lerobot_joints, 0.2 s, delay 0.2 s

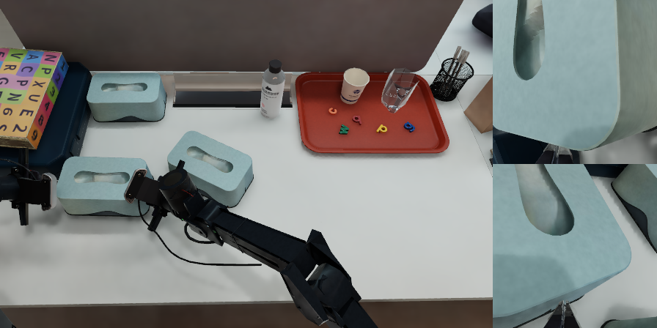R joints 49 143 112 4 2 -30, 454 209 67, 59 65 -48, 80 -42 43, 0. L joints 30 122 93 -45 45 129, 458 431 78, 52 -51 -69, -77 7 -63, 0. Camera 16 4 851, 54 -2 -84, -1 -100 2
{"right_j1.pos": 49.2, "right_j2.pos": 143.4, "right_j3.pos": 111.7, "right_j4.pos": 4.3, "right_j5.pos": 2.2, "right_j6.pos": -29.8, "right_grip.pos": 0, "left_j1.pos": 30.2, "left_j2.pos": 121.9, "left_j3.pos": 93.5, "left_j4.pos": -44.9, "left_j5.pos": 45.0, "left_j6.pos": 129.2, "left_grip.pos": 0}

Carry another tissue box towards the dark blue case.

{"right_j1.pos": 50.6, "right_j2.pos": 144.4, "right_j3.pos": 109.8, "right_j4.pos": 11.1, "right_j5.pos": -1.3, "right_j6.pos": -30.4, "right_grip.pos": 0, "left_j1.pos": 29.0, "left_j2.pos": 124.1, "left_j3.pos": 89.8, "left_j4.pos": -42.6, "left_j5.pos": 52.9, "left_j6.pos": 129.9, "left_grip.pos": 0}
